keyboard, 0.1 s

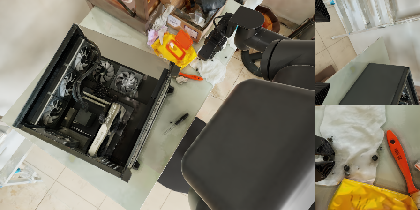R 256 881 440, 0 100 0, -80 0 59, 10. L -352 632 -365, -37 58 72, 89 0 46, 105. Camera 897, 0 98 20, 100 0 0

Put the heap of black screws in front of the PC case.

R> r3 x10
